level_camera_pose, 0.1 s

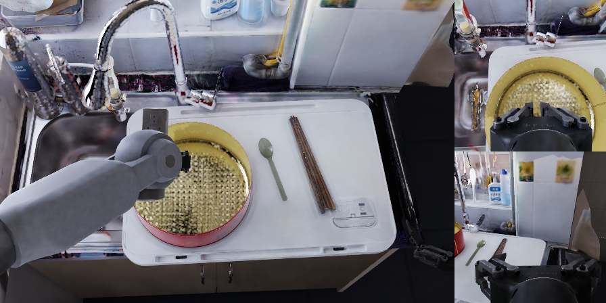R 395 936 346, -28 27 92, 95 -2 30, 102. L -112 958 469, 4 89 45, 100 -2 -4, 13. Camera 1095, 0 89 46, 100 0 0
R599734337472527592595498530102 L472739367504589545600498496013

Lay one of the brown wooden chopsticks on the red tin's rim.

L488739372505589545600493502011
